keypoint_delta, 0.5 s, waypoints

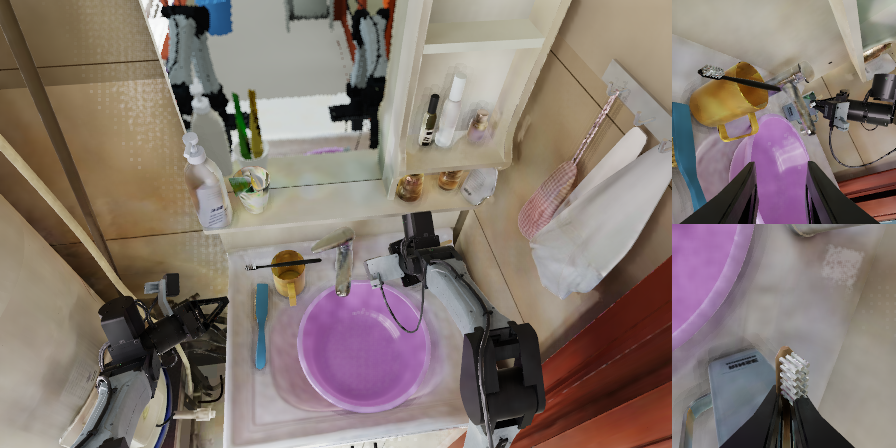R 157 836 542, -12 82 55, -32 -56 77, 9. L -234 761 389, 71 22 67, 51 -81 -29, 31. Camera 958, 0 79 61, 100 0 0

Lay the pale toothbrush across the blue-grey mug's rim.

R500505498499497504504507492 L501500500497503500501496497
